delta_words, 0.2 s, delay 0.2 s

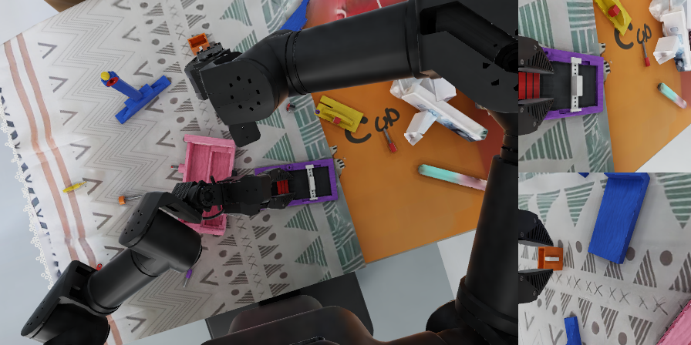R -105 721 233, -19 87 46, -91 1 -41, 29. L 71 780 -37, 70 71 9, 13 0 -99, 32. Camera 808, 1 100 -1, 100 -1 0

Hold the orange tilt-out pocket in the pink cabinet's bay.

R left 4 down 6 away 4 cw 3 open 1 L right 0 tipaway 0 close 32
